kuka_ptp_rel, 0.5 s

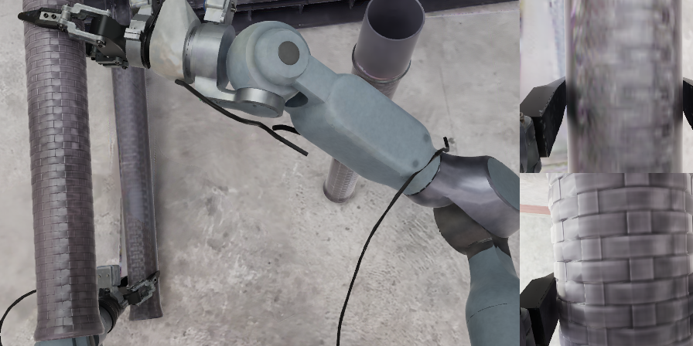R joints 7 84 -21 82 149 -14 36, 571 299 757, 31 94 -13, 11 -17 -98, 72. L joints 77 -65 -33 -76 -31 31 25, 398 294 51, 56 -37 -74, -7 -91 40, 67. Camera 110 67 1452, 34 -3 -94, -9 -100 0

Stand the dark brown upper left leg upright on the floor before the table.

R: PTP_REL {A1 -4.68, A2 -2.97, A3 -1.77, A4 6.78, A5 -0.44, A6 3.19, A7 -6.22}
R: GRIP(30.5)
L: GRIP(26.2)
